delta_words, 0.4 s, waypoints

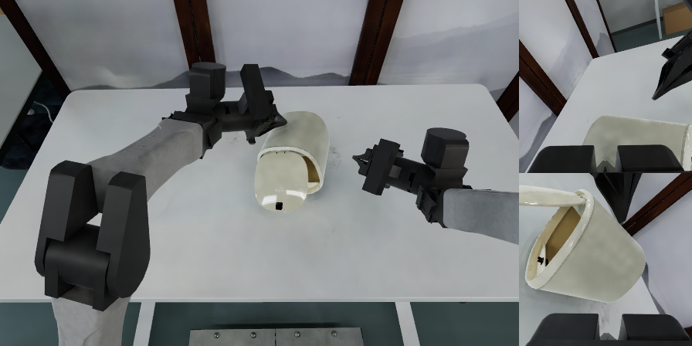R 201 563 450, -69 32 65, 32 -67 67, 0. L 34 506 505, 90 27 34, 23 36 -90, 0. Camera 644, -2 80 59, 100 2 0

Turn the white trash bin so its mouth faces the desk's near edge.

R left 3 up 3 near 2 tipaway 13 ccw 5 tipright 8 L left 35 up 6 near 5 tipaway 22 cw 5 tipleft 6
